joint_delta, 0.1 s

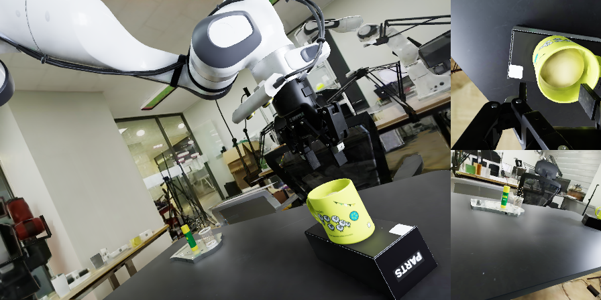R joints -21 35 -14 -88 12 123 -7, 599 -377 218, 2 1 -100, 52 85 2, 59. Camera 175 -500 309, 80 60 4, 55 -70 -45

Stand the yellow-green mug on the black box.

R517428483453472464515528
